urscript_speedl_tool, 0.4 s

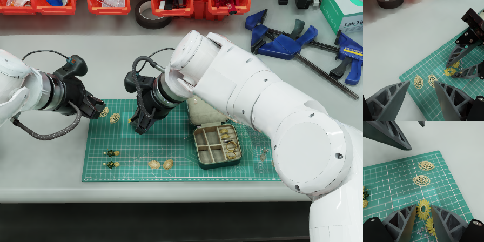R -101 836 588, -51 84 16, 30 0 95, 21. L -188 777 595, 39 79 47, 77 0 -64, 36. Camera 850, 0 82 57, 100 0 0

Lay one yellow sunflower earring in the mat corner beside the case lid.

speedl(in_tool([0.038, -0.011, -0.034, -0.01, -0.02, 0.00]), a=5) # right
rq_move(201) # right
speedl(in_tool([0.000, 0.000, 0.000, 0.00, 0.00, 0.00]), a=5) # left
rq_move(146) # left
